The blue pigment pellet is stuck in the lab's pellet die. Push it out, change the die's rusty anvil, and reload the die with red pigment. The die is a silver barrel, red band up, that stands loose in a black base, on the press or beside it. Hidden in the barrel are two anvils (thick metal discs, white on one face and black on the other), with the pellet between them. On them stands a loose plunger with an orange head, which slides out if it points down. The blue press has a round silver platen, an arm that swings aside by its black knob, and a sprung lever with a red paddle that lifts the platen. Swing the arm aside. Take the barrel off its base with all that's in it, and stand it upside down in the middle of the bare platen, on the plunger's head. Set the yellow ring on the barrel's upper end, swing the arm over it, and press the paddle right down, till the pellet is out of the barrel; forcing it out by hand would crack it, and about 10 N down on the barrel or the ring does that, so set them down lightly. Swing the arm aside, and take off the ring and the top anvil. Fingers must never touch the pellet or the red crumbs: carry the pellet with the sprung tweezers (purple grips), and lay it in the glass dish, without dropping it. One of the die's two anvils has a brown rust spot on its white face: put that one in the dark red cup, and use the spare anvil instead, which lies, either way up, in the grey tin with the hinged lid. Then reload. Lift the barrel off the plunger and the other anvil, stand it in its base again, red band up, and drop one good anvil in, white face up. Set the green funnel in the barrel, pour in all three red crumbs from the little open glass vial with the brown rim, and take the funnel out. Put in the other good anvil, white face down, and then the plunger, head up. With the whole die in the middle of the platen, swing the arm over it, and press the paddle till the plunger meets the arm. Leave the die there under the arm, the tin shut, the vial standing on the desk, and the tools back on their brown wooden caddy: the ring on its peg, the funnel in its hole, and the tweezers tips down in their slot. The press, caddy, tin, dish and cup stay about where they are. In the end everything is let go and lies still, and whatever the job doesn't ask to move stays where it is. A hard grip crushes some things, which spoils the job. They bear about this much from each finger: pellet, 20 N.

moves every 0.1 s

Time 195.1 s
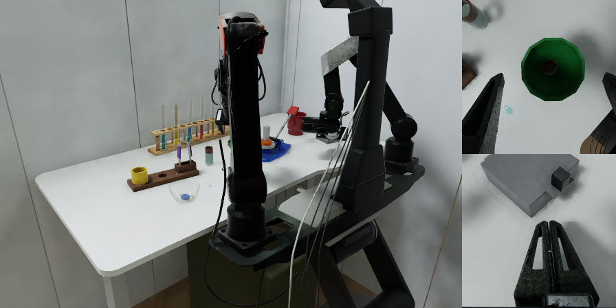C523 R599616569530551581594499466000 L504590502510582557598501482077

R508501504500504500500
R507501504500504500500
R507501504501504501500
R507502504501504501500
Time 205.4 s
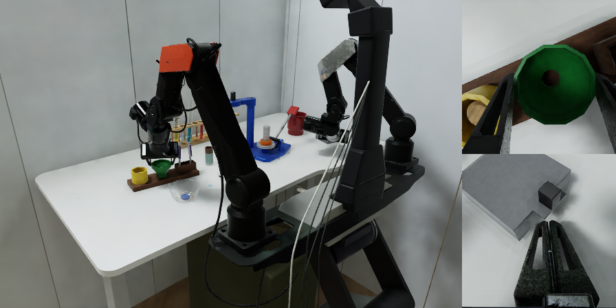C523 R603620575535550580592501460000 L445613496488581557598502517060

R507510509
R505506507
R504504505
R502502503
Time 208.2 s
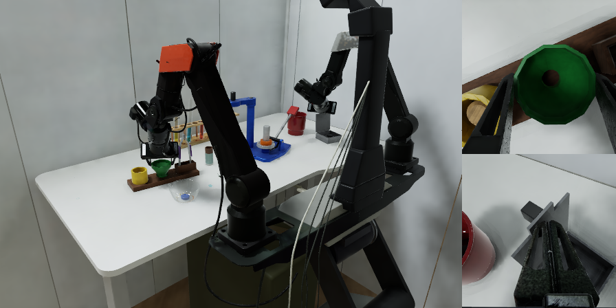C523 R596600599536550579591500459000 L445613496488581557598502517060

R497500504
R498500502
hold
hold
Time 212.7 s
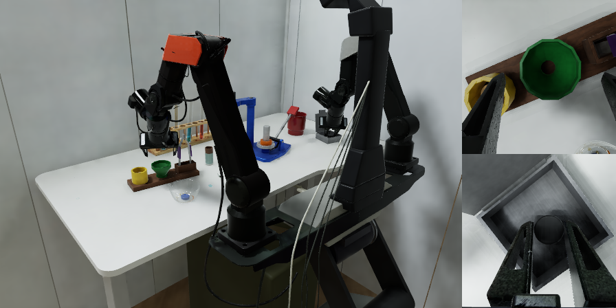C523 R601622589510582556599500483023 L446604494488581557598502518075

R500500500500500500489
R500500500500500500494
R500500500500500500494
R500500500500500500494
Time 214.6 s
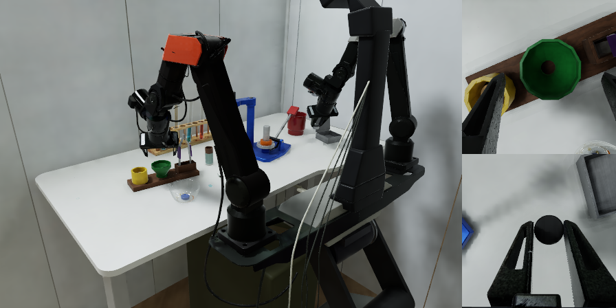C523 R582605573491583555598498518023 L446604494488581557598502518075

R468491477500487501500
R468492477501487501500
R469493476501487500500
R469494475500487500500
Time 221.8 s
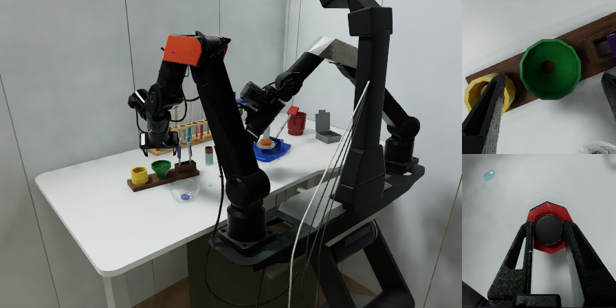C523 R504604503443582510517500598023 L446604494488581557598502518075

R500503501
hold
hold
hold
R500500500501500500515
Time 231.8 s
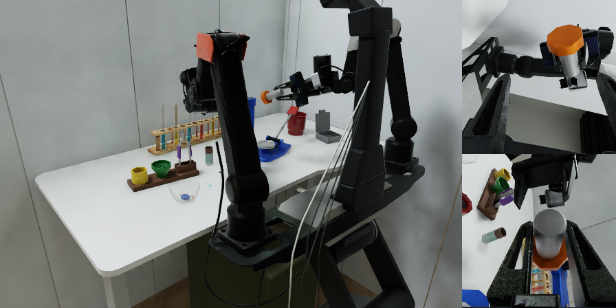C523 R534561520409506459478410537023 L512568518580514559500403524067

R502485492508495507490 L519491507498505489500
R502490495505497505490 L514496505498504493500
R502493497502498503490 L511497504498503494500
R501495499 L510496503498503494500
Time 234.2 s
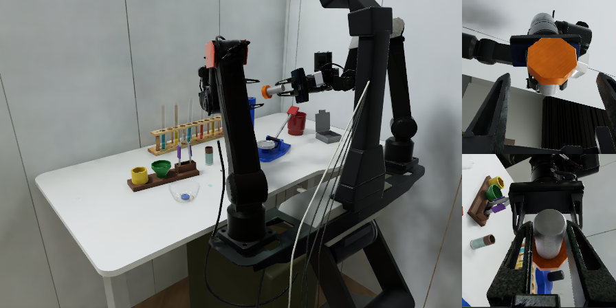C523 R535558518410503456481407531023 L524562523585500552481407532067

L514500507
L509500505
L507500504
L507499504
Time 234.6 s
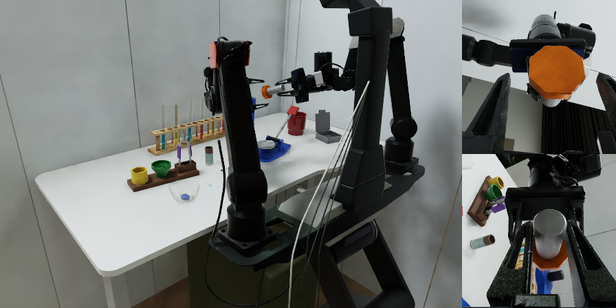C523 R535558518410503456481407531023 L528562525586500552481407532067

L507499504
L507499504500501499500
L505499504
L504500504
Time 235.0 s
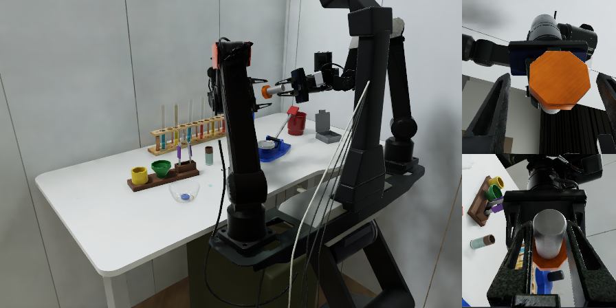C523 R535558518410503456481407531023 L530562526586499551480408533067

L504499504
L503499503
L502499502
L500499501500499500463
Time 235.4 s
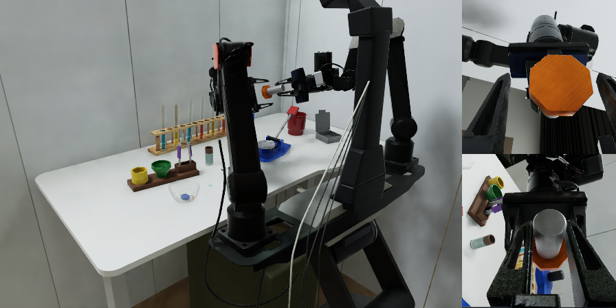C523 R535558518410503456481407531023 L531562526586499551480407532059

L500499501500499500463
L500499501500500500478
L500500500500500500488
L500500501500500500488
L500500500500500500488
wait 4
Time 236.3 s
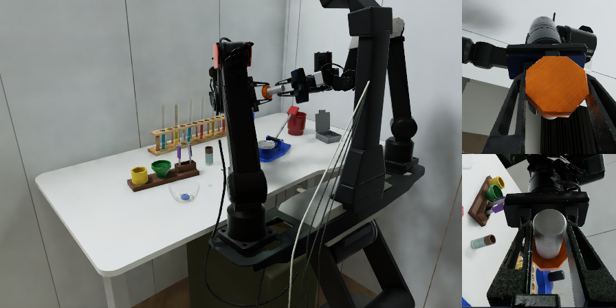C523 R535558518410503456481407532023 L531562527586499551480407532042

R500499501500500500527
R500499500500500500527
R501502500500500499518
R501505500
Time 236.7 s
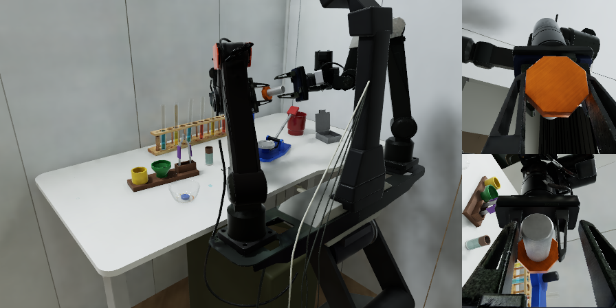C523 R534556519410502456483406531048 L531563527586500551480408533042

R500505500
R500503500
R500503500
R508502505
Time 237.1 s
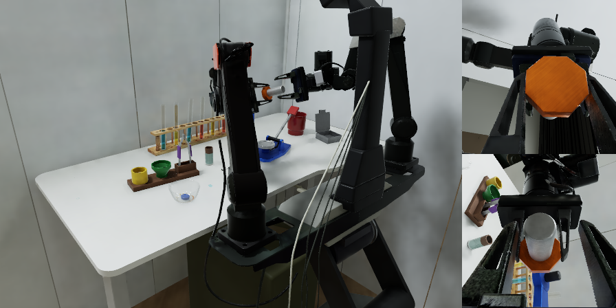C523 R535557518410503455482407531048 L531563527586500551480408533042

R515501508
R516501511
R511500508
R509500506
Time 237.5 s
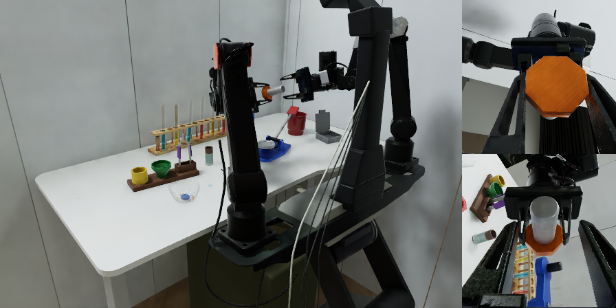C523 R539558521411503455481407531048 L531562527586500551480408533042

R509499504
R508499504
R508499504
R508499504
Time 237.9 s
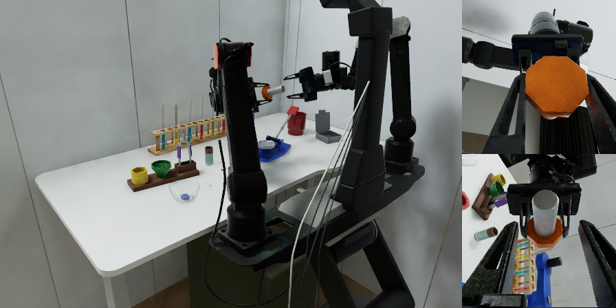C523 R543558523411503455481407531048 L531562527586499551480408533042

R508499504
R507499504
R504499503
R502499502
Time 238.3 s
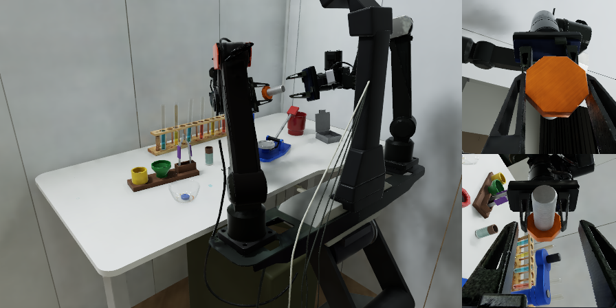C523 R545557524410503456482407531048 L531562527586499551480408533042

R501500500
R500500500
hold
L496502498503498504490
L492504496505497508490
L488505493506495512490
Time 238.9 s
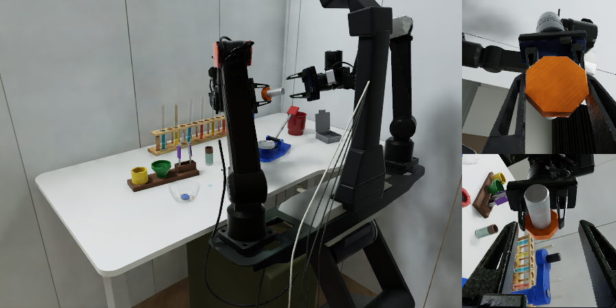C523 R545557524410503456482407531048 L530564526585503553488404526042

L486506491508493514490
L485505489508493515490
L485506489508493515490
R496506498496502496529 L485505489507493515490
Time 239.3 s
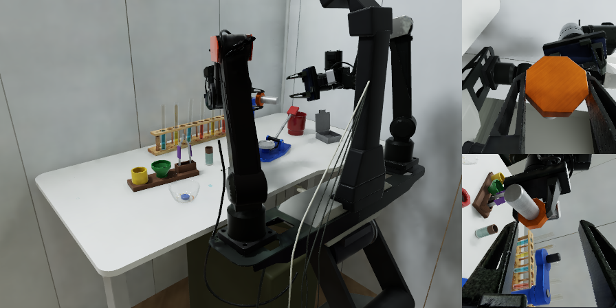C523 R545557524410503456482407531048 L525567523578513561505401514042

R492512495493503493529 L485506489507493516490
R488517491490504490516 L485505489507493516490
R485522491488505488500 L485505488507494516490
R484523489487505487500 L485505488506494516490
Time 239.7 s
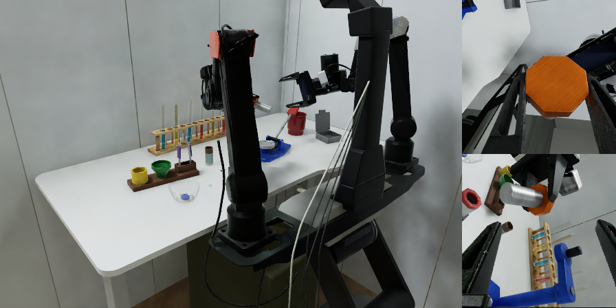C523 R540563522407509463474415545077 L519571519566524571531405504042

R484524489487505487500 L484505489506493516490
R485524488487505487500 L484505489506493517490
R484524488487506487500 L484505489506494517490
R484525488487506487500 L484505489505494517490
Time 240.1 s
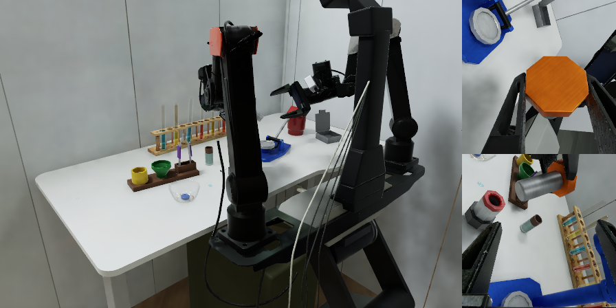C523 R534571519407518469466429561077 L513573516554532578551414499042

R484525488487505487500 L484505490505493517490
R484525488487506487500 L484504489505494517490
R484524488488506488500 L485503489505495517490
R484525487488506488500 L484503490505494518490
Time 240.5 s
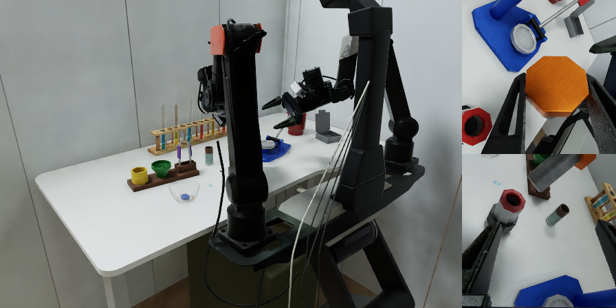C523 R528580515408529474462448576077 L507576512538538584571430499042

R484526488487506488500 L484503490505495518490
R484526487487506488500 L484503490505495518490
R484526488488507488500 L484503490505495518490
R485526487488507488500 L485503490504496518490
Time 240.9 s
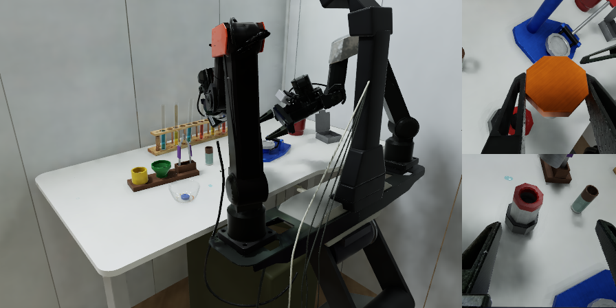C523 R522591511411540477465472589077 L499578508520540590589454501042

R485525487488507488500 L485503490504496518490
R491516491493504493500 L490501494503497510490
R491514493494503494500 L491502495502498509490
R491516493492505493500 L490502495502498511490
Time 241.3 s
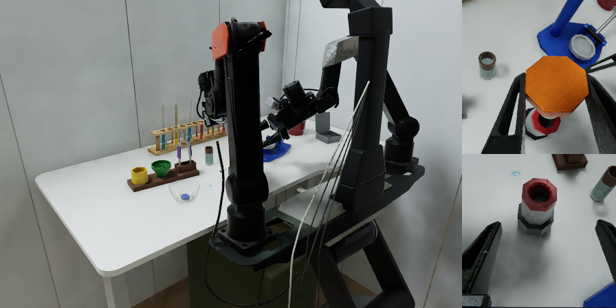C523 R517597508414547478469487594077 L495578506509538592596471502042

R491516493493504493500 L490502494502497510490
R495512494496502495500 L494502496501498507490
R495508496497502496500 L494502496501499508490
R495508496496503496500 L492502496501499509490
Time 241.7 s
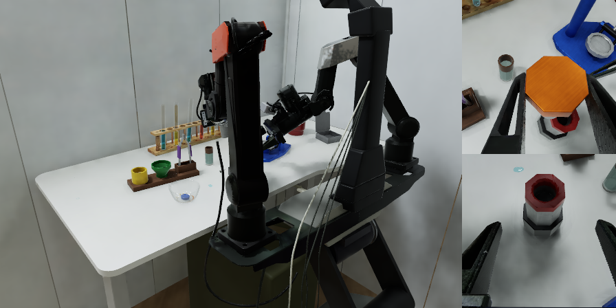C523 R515601506417551479472494596077 L493578505503537593598482504042

R496509496496503497500 L492503496501498508490
R497509496497502497500 L492503496501498508490
R498507497498501497500 L493504496501499508490
R498503498 L492504496501499508490
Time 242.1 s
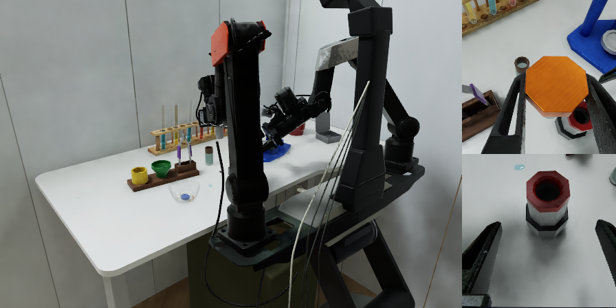C523 R514603505418553479474499597077 L490579503497534594600495505042

L493504496500498507490
L496504497499498504490
R500502499 L499502499
hold
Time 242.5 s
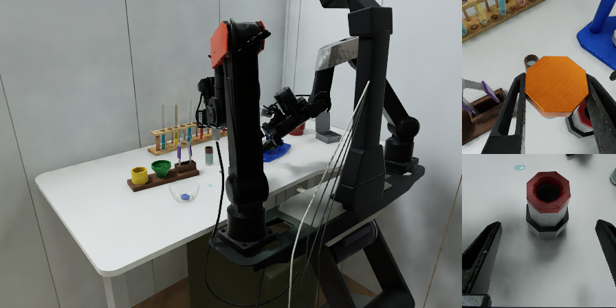C523 R514603505418553479474499597077 L488579502493535594600500507042

hold
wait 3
R497504500
R494509499
R490515498
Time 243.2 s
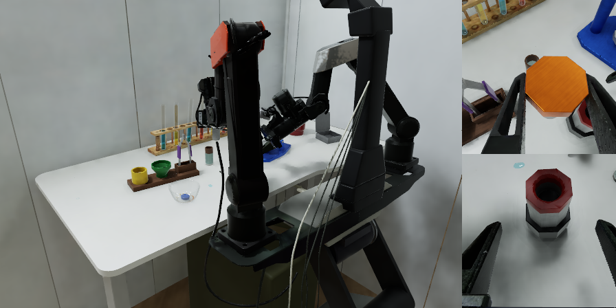C523 R513606505419554479475500597077 L488579502493535594600500507042

R488519497
R486521496
R487521496
R492513498
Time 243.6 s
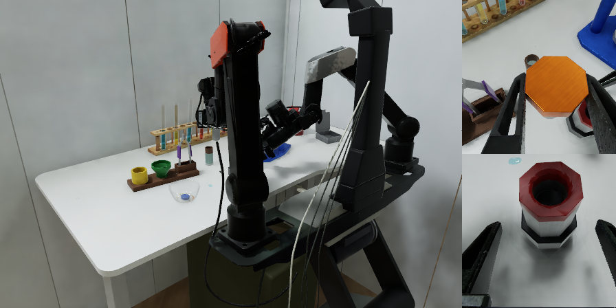C523 R508614503419554479474500597077 L488580502493535594600500507042

R493511498
R491510498
R491510498500499502500
R495509499
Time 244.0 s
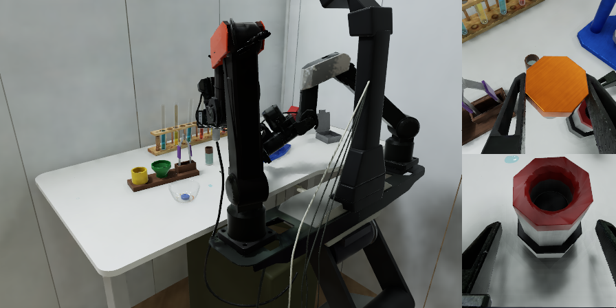C523 R505618503418554479475500597077 L488580502493535594600500507042

R496507500
R495505499
R495505499
R496506499
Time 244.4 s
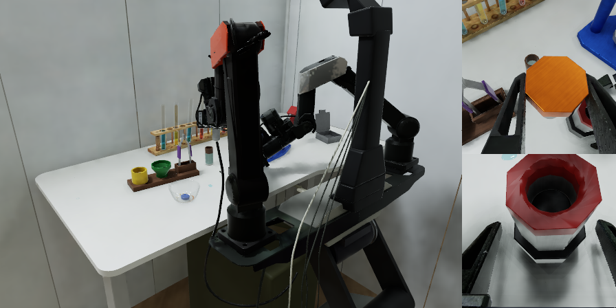C523 R504620503418553479474500597077 L488580502493535594600500507042

R497504500
R497503499
R496502499
R498501499
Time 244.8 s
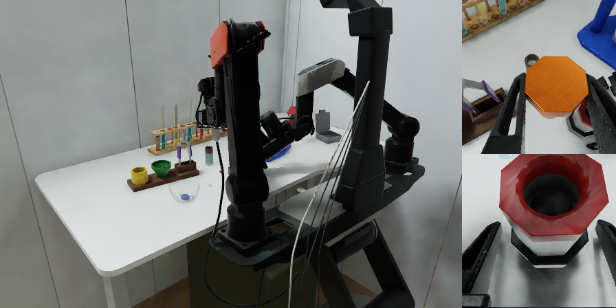C523 R503622502418553479474500597077 L488580502493535594600500507042

R499500500
R500500500500500500465
R500499500500500500465
R500499500500500500479
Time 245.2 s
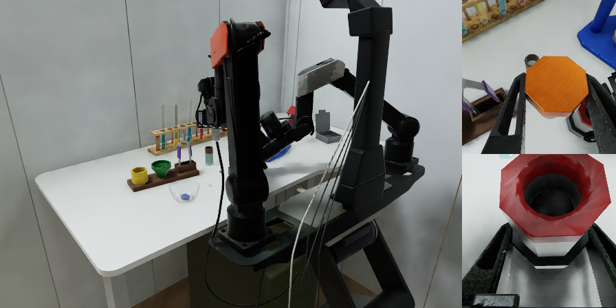C523 R502622502418553478474500597054 L488580502493535594600500507042

R499499500500500500489
R499499499500499500489
R499499500500500501489
hold
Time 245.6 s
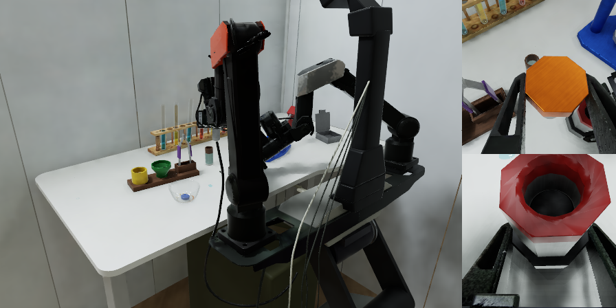C523 R502622502418553478474500597054 L488580502493535594600500507042

hold
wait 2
R500494500
R499488500
R503480508500501500490
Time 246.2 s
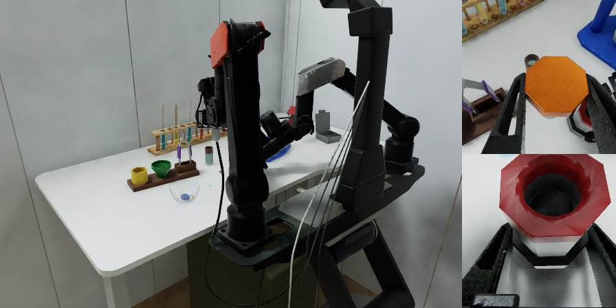C523 R503622502419555478474500597054 L488580502493535594600500507042

R505470515500503502490
R508466525500505504490
R511468531500505504490
R512476529500505502490
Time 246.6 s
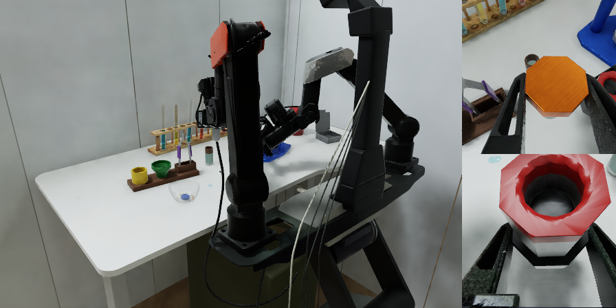C523 R508613511418555483479500598054 L488580502493535594600500507042

R514480529500505502490
R516481531500505502490
R516482531501505503490
R515482534501505503490
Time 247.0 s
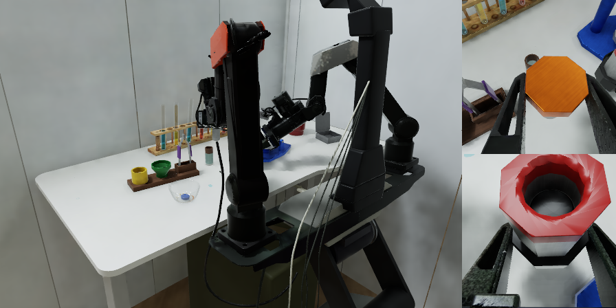C523 R515609521417555488485500599054 L488580502493535594600500507042

R516483533500505503490
R516483533500505502490
R517485533501505502490
R516487532501505502490
